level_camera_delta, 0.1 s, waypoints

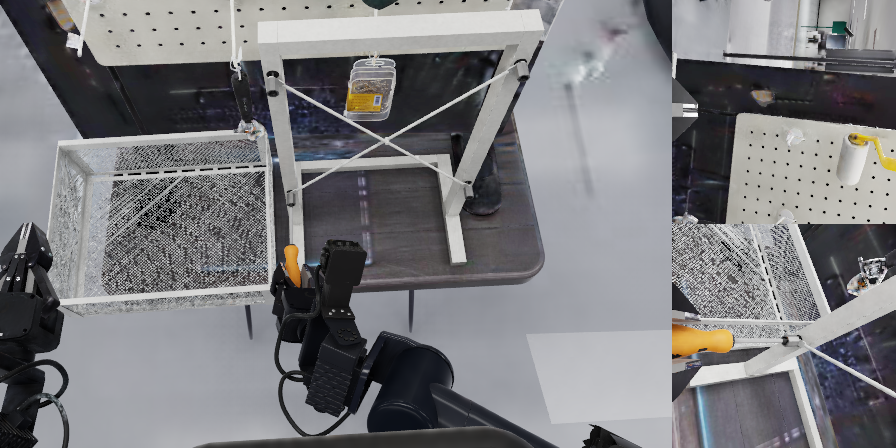R -61 782 265, -29 59 75, 93 37 7, 28. L -334 585 241, -4 9 100, 100 -9 5, 0. Camera 925, 0 91 41, 100 0 0

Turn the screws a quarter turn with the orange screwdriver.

R500499501500500501472 L500499500500499500500
